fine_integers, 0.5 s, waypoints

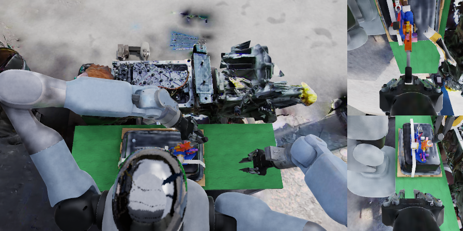R 199 -298 710, 2 45 -89, 100 3 4, 26. L 281 -143 762, -13 -64 -76, 99 -10 -9, 20. Camera -28 -38 1726, 38 1 -92, 6 -100 1
19938,-29816,70984,-19286,-20115,-4971,2559,28052,-14270,76233,19142,17918,-7953,1997

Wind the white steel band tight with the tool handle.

19953,-29829,70997,-19286,-20142,-4960,2615,28119,-17398,73834,19291,18570,-7779,0
